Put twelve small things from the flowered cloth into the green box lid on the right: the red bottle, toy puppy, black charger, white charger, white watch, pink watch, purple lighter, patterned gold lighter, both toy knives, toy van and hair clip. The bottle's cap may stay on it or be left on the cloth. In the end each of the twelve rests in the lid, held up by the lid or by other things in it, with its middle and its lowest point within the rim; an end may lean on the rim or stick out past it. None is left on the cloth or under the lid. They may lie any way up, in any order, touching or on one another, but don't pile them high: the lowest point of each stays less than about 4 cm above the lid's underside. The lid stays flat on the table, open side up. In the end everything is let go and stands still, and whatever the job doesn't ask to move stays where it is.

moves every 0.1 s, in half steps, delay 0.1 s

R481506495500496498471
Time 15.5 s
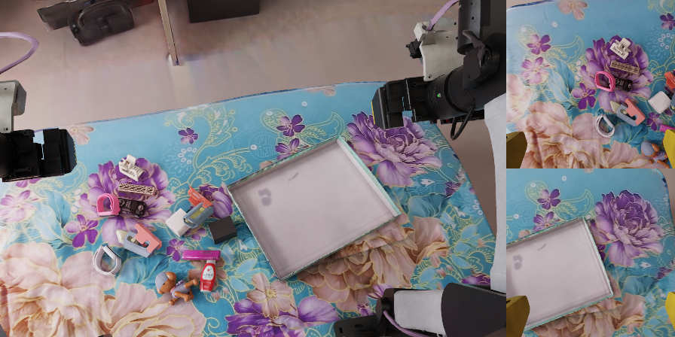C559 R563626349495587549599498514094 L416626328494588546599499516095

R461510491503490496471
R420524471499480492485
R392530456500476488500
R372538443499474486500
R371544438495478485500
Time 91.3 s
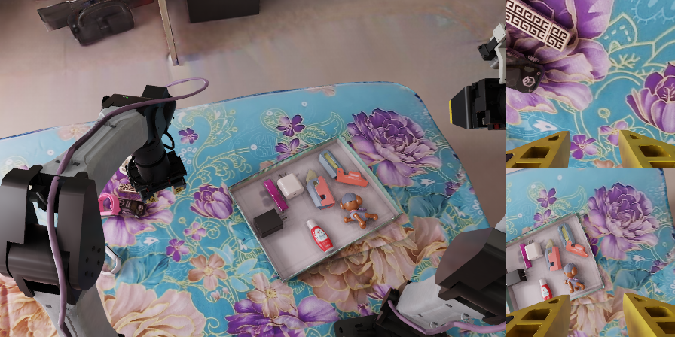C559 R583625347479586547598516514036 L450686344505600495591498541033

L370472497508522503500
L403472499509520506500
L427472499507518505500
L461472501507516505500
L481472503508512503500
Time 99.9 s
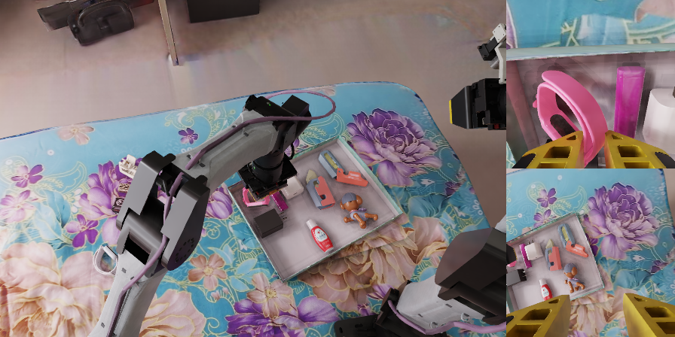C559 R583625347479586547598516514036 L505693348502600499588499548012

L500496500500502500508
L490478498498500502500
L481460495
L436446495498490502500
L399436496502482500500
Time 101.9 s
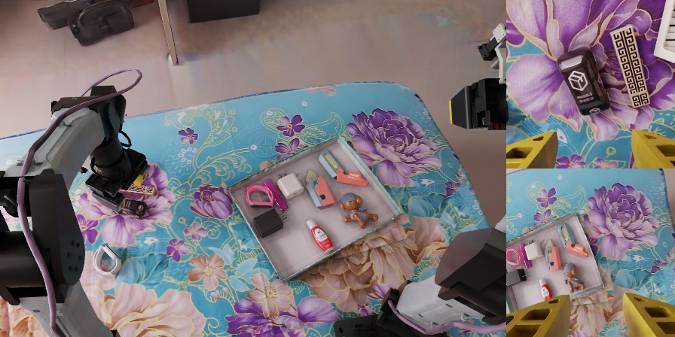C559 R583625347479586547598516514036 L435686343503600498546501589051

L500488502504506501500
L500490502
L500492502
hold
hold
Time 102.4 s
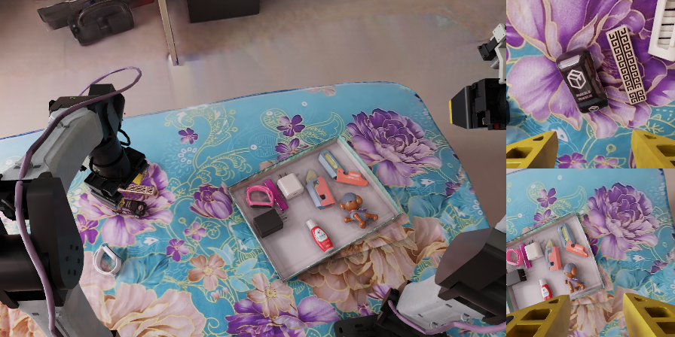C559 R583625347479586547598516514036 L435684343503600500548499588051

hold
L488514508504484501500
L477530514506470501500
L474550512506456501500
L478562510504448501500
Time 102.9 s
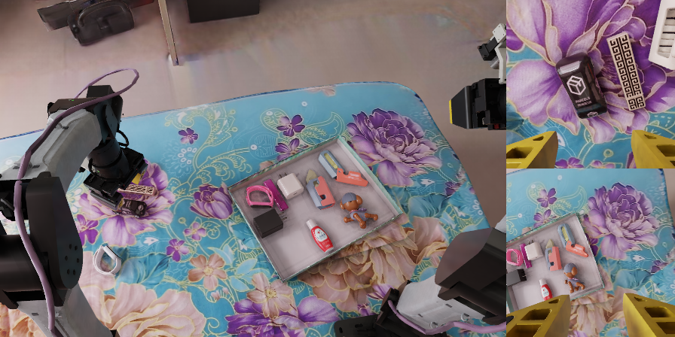C559 R583625347479586547598516514036 L434686344503600501543498590051

L487564506500454500500
L493562507498460500500
L494560501496472499500
L497556493492482501500
L497542493492488501500
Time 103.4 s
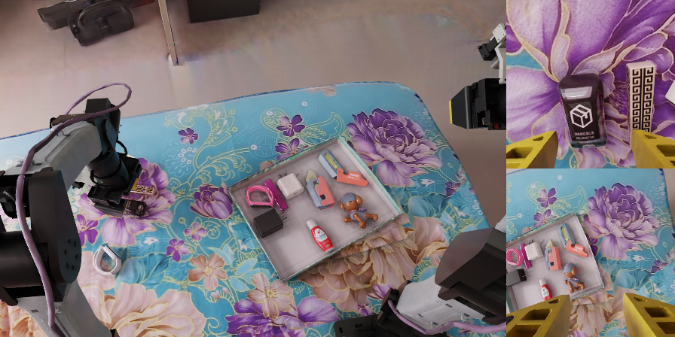C559 R583625347479586547598516514036 L432694344502600503523496597051

L497532495494492501500
L497526495494494501500
L497524493494494501500
L497524493494494501500
L497524493494494501500
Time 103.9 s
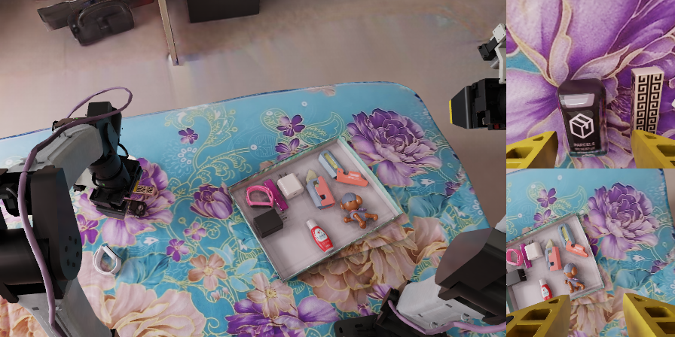C559 R583625347479586547598516514036 L432696344502600503521496598051

L497522493494496501500
L497514495
L498504498
hold
hold
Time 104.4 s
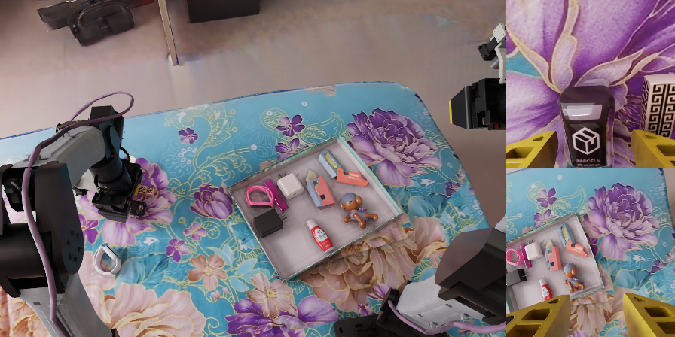C559 R583625347479586547598516514036 L432699343502600501519499598051

hold
hold
L500500500500500500492
L500500500500502500492
L500500500500500498484
L500500500500498498484
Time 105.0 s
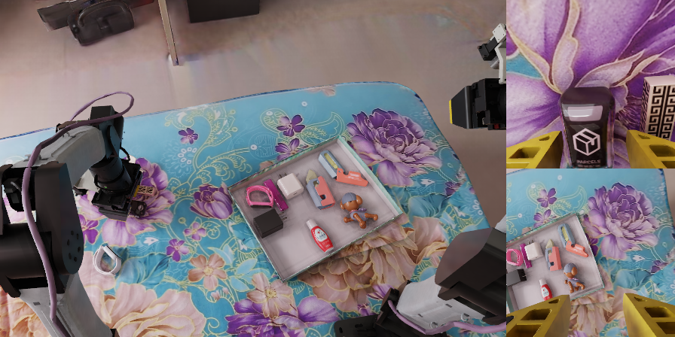C559 R583625347479586547598516514036 L432699343502600501518499598041

L500500500500500500484
L502500500500502500484
L503478494498502500484
L504456491496500499492
L522424490496504499492
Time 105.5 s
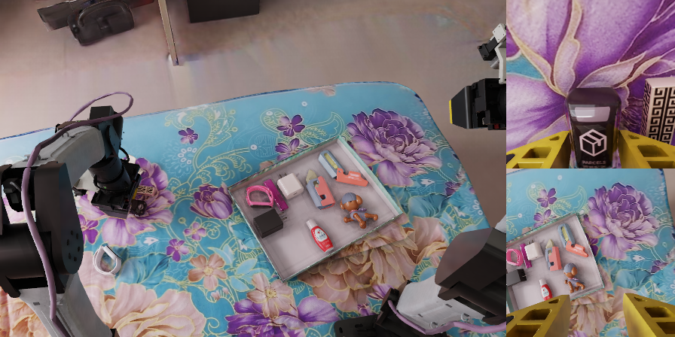C559 R583625347479586547598516514036 L432699342502600500518500598032

L540394495500506500492
L584394495504514499490
L624410490506522499490
L654442477502530498490
L663466474500532498490
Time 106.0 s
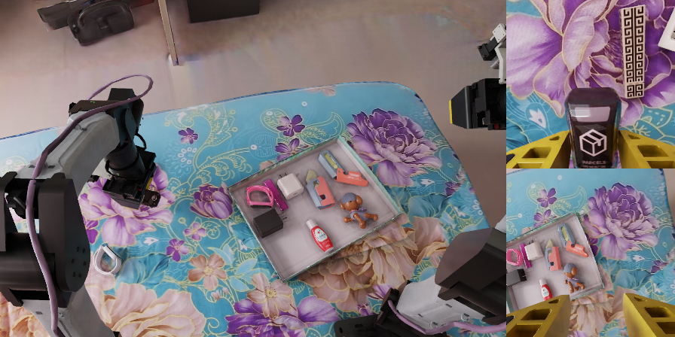C559 R583625347479586547598516514036 L445686342502600499528500596032

L665474477502534498490
L666476483504534499490
L666482483502536498490
L664490480500538500490
L662494478498540500490
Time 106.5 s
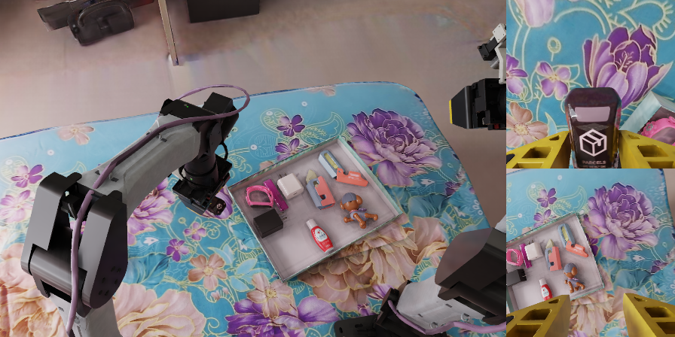C559 R583625347479586547598516514036 L479683338502600501554498584032

L662492478498542502490
L663492476498540502490
L661492472498540502490
L656494467495538503490
L653494462495536503490
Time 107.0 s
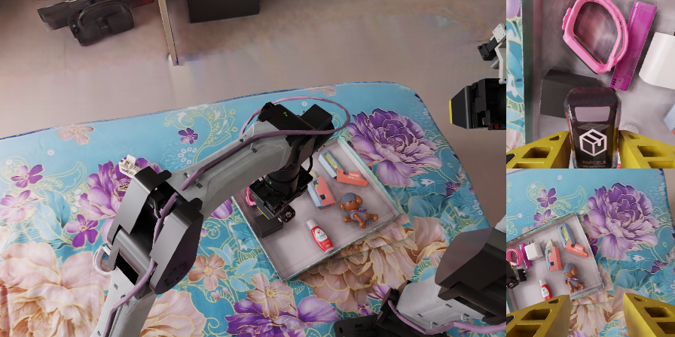C559 R583625347479586547598516514036 L515683336503600501577496564032

L637496461500530498490
L615498458503526494490
L571508464501518496490
L546514480500510498490
L521536487497506504490
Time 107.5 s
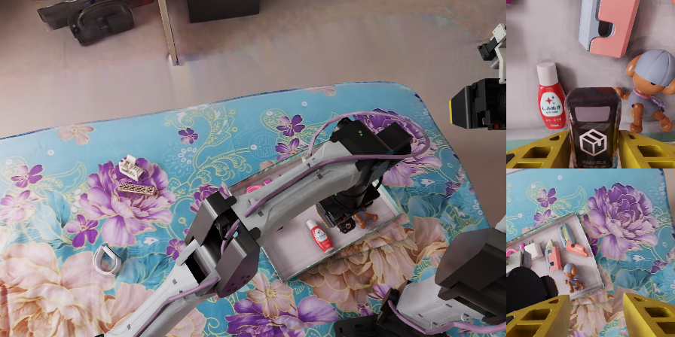C559 R583625347479586547598516514036 L542684331509600504587490549032

L509550495495502507490
L505554493494502509490
L503554492494502509490
L496542497495502507490
L491530503495502505490
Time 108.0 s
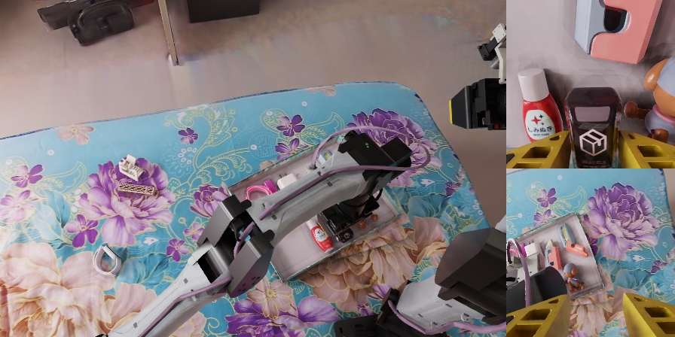C559 R583625347479586547598516514036 L543694330503600500587497549032

L493516503
L496514501
L496514499
L498512498
L498510498
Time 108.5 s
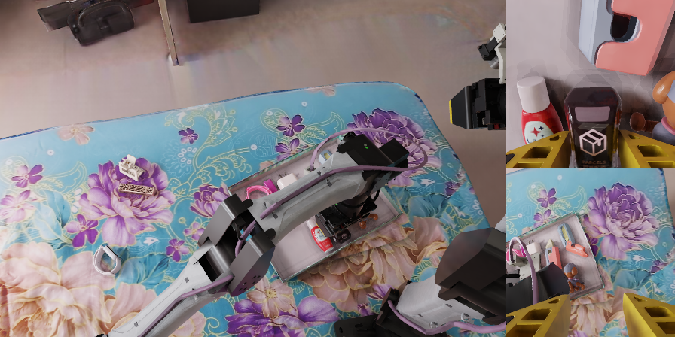C559 R583625347479586547598516514036 L542696331502600499587499549032

L500506498
L500506498
L500506498
hold
hold
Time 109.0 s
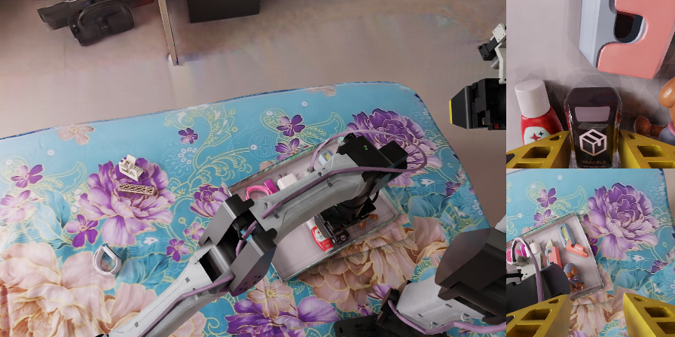C559 R583625347479586547598516514036 L541697331501600499588500548032

hold
L500500498500500500514
L500498498500500500509
L497476495500500498505
L493452495
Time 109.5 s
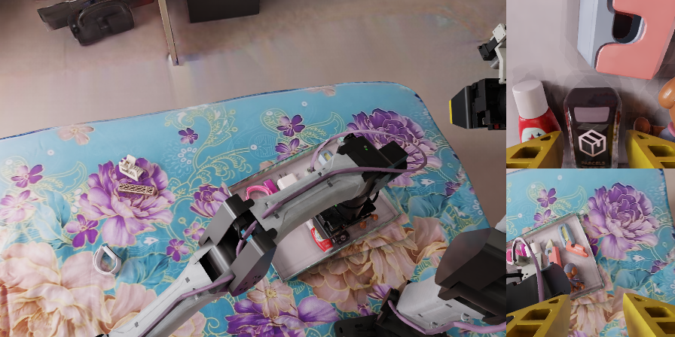C559 R583625347479586547598516514036 L542697331501600499588500548041

L482426499503500496500
L471400505505498495500
L426400525503492496500
L385402540500486498500
L350422555502482498515
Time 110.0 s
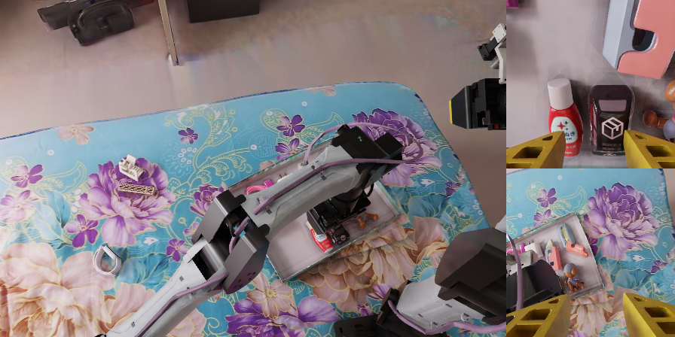C559 R583625347479586547598516514036 L535691331499600497587503550040

L346444566507478493515
L350462565510478490508
L358468566514480488500
L362470567516480489500
L360468568516480489500
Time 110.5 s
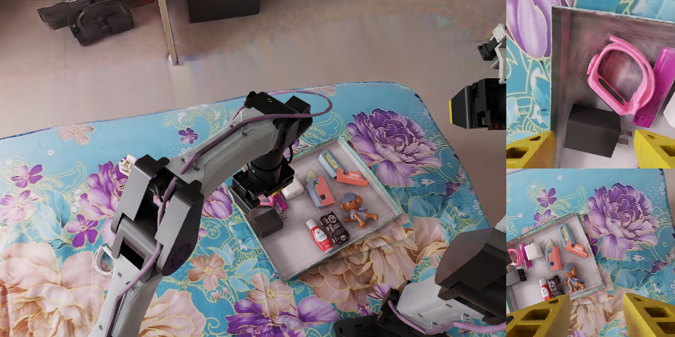C559 R583625347479586547598516514036 L499687342497600492576507565054

L356470568516478491500
L352470565516478493500
L351472563513480494500
L351472561513480496500
L349472559511482498500
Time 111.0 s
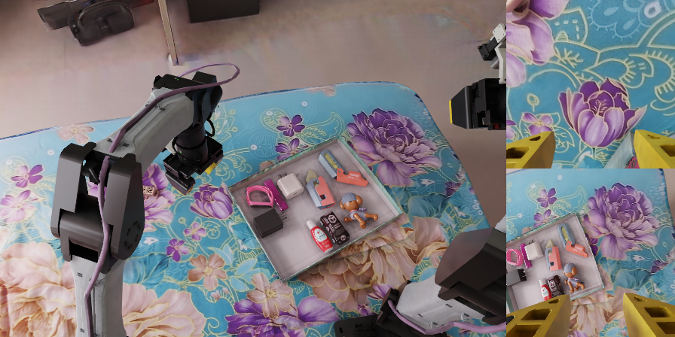C559 R583625347479586547598516514036 L466687353501600495561504579054

L349474559511484498500
L364474557510490500500
L378486547504492501500
L412494529
L438494519498500500500
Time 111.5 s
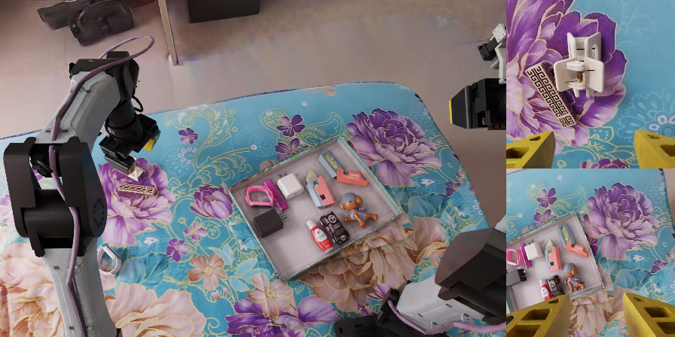C559 R583625347479586547598516514036 L436685365503600500548498588054

L470490509
L489486504
L502486502
L504488503
L503488505
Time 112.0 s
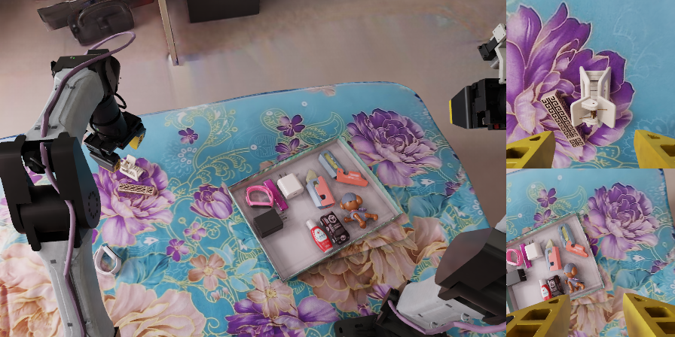C559 R583625347479586547598516514036 L430686366503600499548500588054

L503488505
L503490505
L502494500
hold
hold
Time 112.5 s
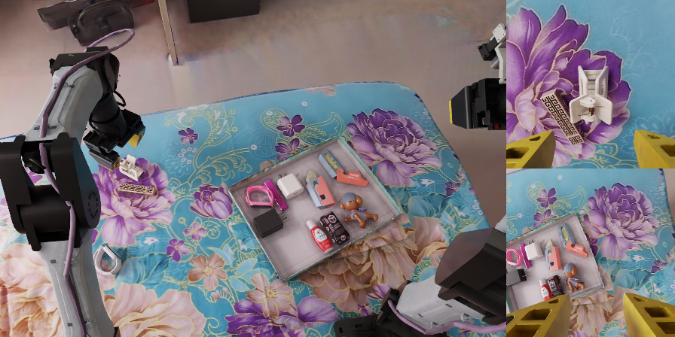C559 R583625347479586547598516514036 L430684366503600499548499588054

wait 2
L499516508504506501500
L495536515508510501500
L496556513506510501500
L497568508504508501500
L499564508504506501500
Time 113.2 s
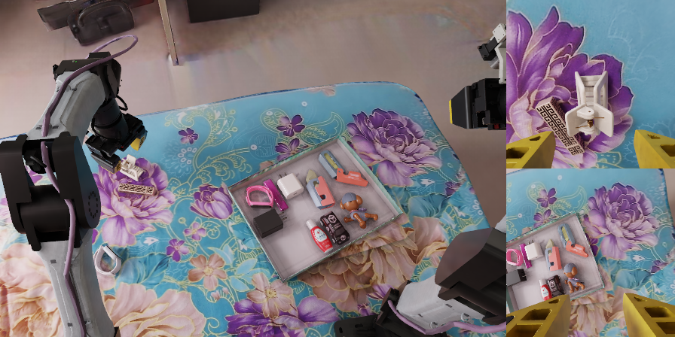C559 R583625347479586547598516514036 L430689367503600500552498586054

L497562506
L498552502502502500500
L498546498500500502500
L498532500
L498524502
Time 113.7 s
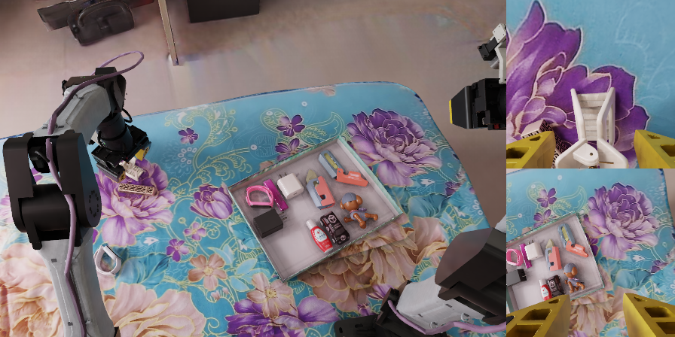C559 R583625347479586547598516514036 L430697366503600500553499584054

L498516502
L498514500
L498514498
L496514497
L496514497
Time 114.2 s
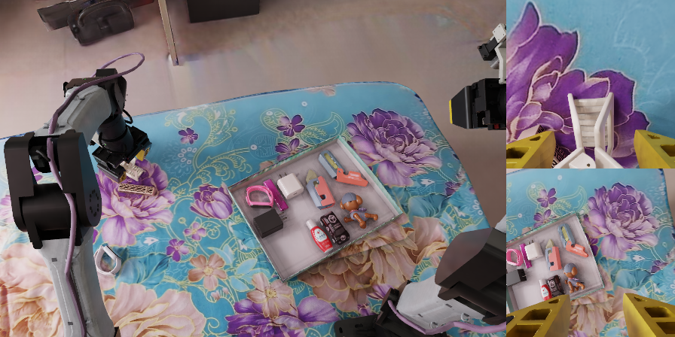C559 R583625347479586547598516514036 L430698366503600500553498584054

L496510497
L498504500
hold
hold
hold
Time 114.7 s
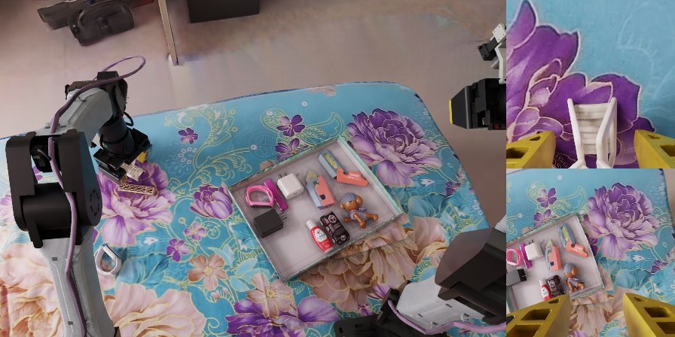C559 R583625347479586547598516514036 L430700366503600500553499584054

hold
hold
hold
L500500498500500500494
L500500498500502498494
L500498500500500498489
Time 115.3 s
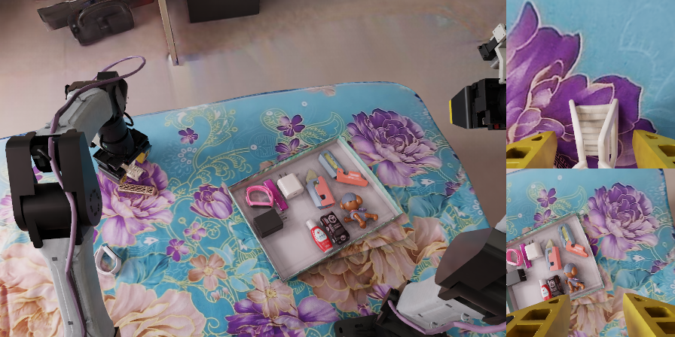C559 R583625347479586547598516514036 L429700366502600500553499584051

L500496502500498498489
L502496502500500498489
L502496502500502498489
L502474498498502500489
L503454492496500499489
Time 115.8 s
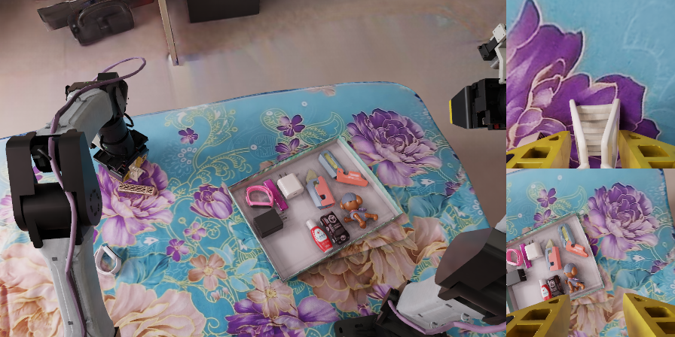C559 R583625347479586547598516514036 L429700366502600499553500585032

L522426490498502500489
L543406485498504500494
L586410475500510498494
L625414469506516499494
L653432460506520499504
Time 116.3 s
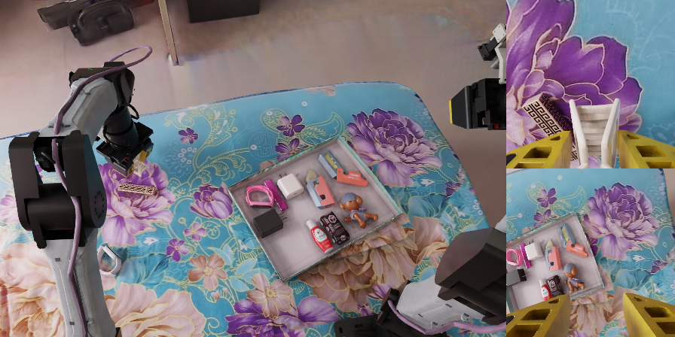C559 R583625347479586547598516514036 L436691365502600497556502583031

L661456453504520499500
L657476449502520498500
L653484448500520498500
L654480454502522498500
L656476459505522497500
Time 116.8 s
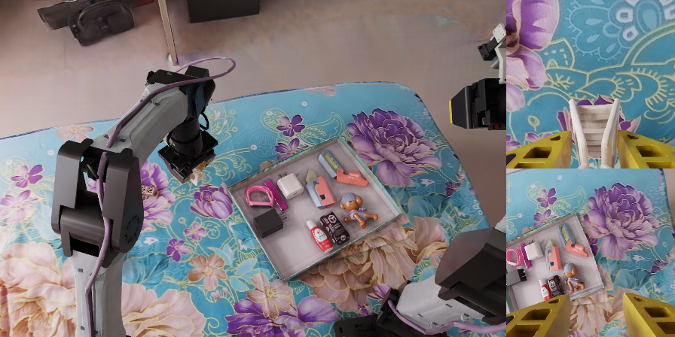C559 R583625347479586547598516514036 L470687356501600497572502569031

L657476461505522497500
L657486461502520498500
L654500454498518500500
L653504448495518503500
L635504451495514503500
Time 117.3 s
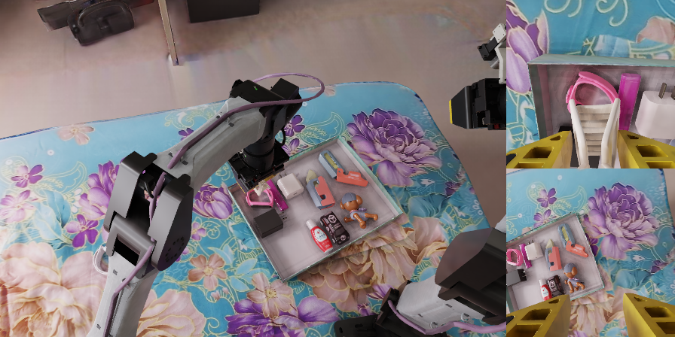C559 R583625347479586547598516514036 L505684349503600501584497554031

L620500456496510501500
L575510467
L545518477496498501500
L511536486495496503500
L501548494
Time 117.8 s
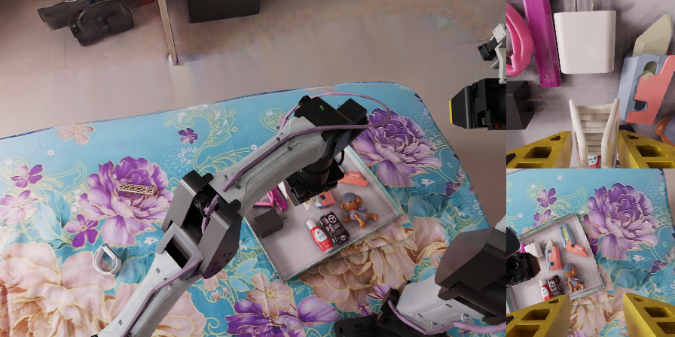C559 R583625347479586547598516514036 L526687343504600501589496546031

L501556494
L504550499
L499538506500498498500
L494528511
L496512509
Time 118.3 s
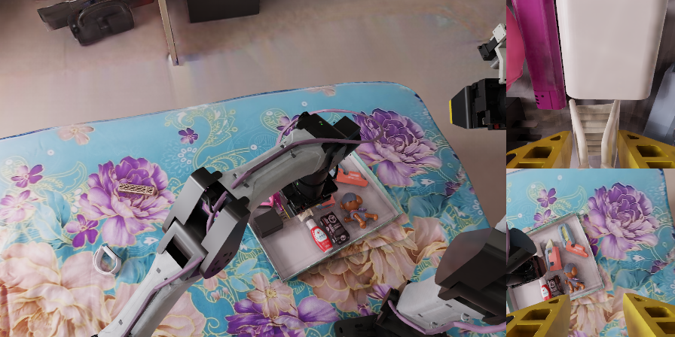C559 R583625347479586547598516514036 L525697341500600498588501547031

L495506507
L499496508
L499496508
L499496508
L499496508
L499496508
L499494508
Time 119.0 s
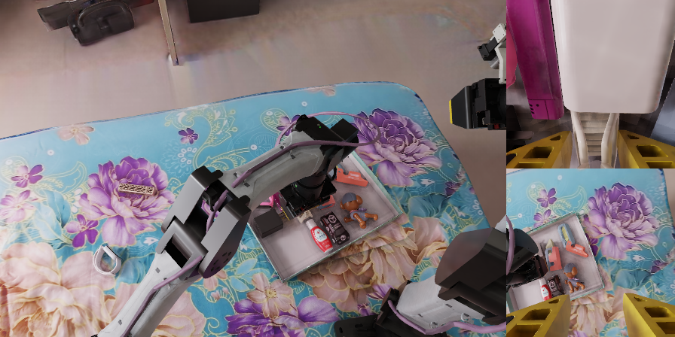C559 R583625347479586547598516514036 L524699341501600497588500548031

L499496508
L499494508
L499494508
L499496506
L499496504
L498496500
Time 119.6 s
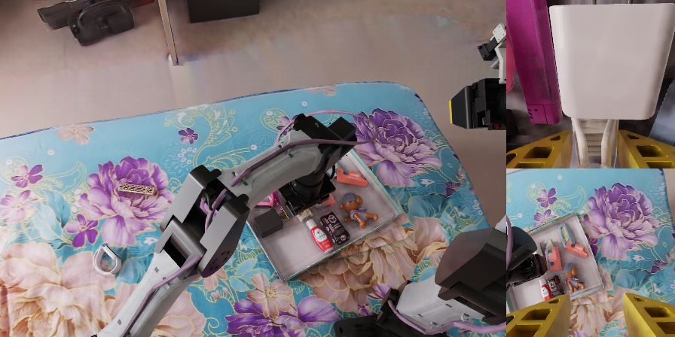C559 R583625347479586547598516514036 L524699342502600498588499548031

L498496500
L498496500
L498496500
L498496500
L500496498
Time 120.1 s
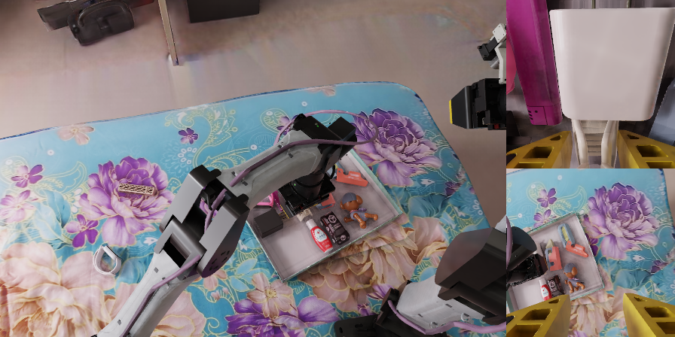C559 R583625347479586547598516514036 L524699342502600499588499548031

L501496496
L501496496
L501496496
L501496496498500502514
L501496496498500502508
